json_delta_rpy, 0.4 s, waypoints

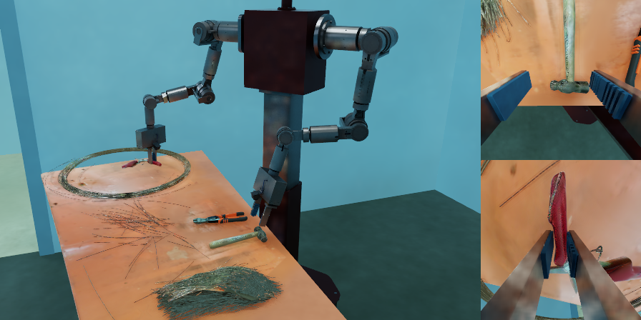R 71 -664 80, 0 0 -100, 100 -9 0, 16. L 306 101 98, 26 -18 -95, -57 -82 1, 73. Base. Head -33 57. Camera 1517 881 839, -77 -54 -34, -58 82 0

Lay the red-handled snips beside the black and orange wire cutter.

{"right": {"position": {"x": 76.2, "y": 134.0, "z": -7.7}, "rotation": {"roll": -3.6, "pitch": 4.0, "yaw": 2.8}, "grip": 0.00}, "left": {"position": {"x": 0.1, "y": -0.2, "z": 0.1}, "grip": 1.00}}
